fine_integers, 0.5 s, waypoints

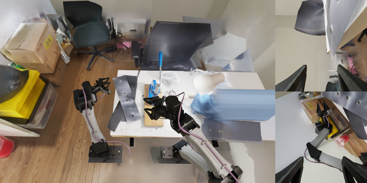R 215 -19 278, 50 75 -43, -57 -9 -82, 60. L 525 267 34, 69 -72 -9, -8 4 -100, 49. Camera -93 18 984, 48 1 -88, 1 -100 -1
21477,-1949,27850,-17615,9839,-955,6018,52537,26656,3434,-7835,18569,-17245,4918

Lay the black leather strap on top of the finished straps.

21485,-1946,27866,-17605,9830,-962,5985,54254,24601,613,-6219,18618,-18550,4998
